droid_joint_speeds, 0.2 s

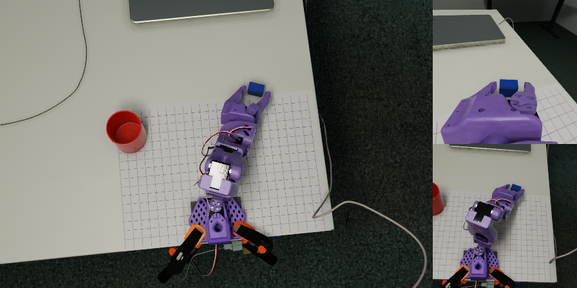R joints 21 -9 73 -38 -83, 222 -94 45, 81 -33 -48, -33 -94 9, 42. Camera -105 12 1219, 19 -2 -98, -10 -99 0

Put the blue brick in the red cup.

[0.04, -0.77, -0.59, 2.12, 0.92, 0.63]
